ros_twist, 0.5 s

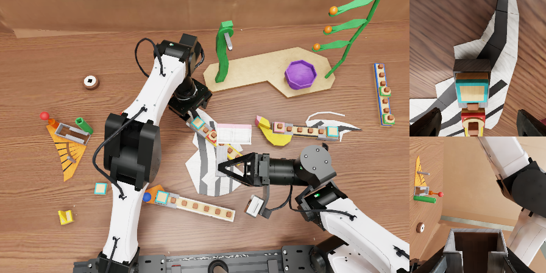R 203 -2 243, 13 99 -1, -17 3 98, 38. L 415 54 77, -16 -21 -97, 70 -71 4, 61. Camera 44 46 888, 34 -2 -94, -6 -100 0

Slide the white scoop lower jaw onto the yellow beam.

right_twist: {linear: {x: 0.000, y: 0.000, z: 0.000}, angular: {x: 0.00, y: 0.00, z: 0.00}}
right_gripper: {position: 0.000}
left_twist: {linear: {x: 0.000, y: 0.000, z: -0.001}, angular: {x: -0.01, y: 0.00, z: 0.00}}
left_gripper: {position: 0.061}
